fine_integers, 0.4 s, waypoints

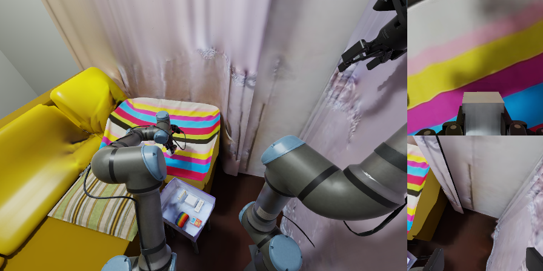R 365 -525 729, 48 -1 -87, -2 -100 0, 88. L 679 163 61, -1 0 -100, -69 -73 1, 37. Camera -111 -17 977, 70 -5 -71, -10 -99 -3
36536,-52464,72948,30382,-239,7858,8754,67893,16312,6119,29156,-11562,-102,3746

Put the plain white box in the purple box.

36535,-52463,72949,30382,-239,7858,8760,51538,16600,7631,29580,-10511,-91,3746
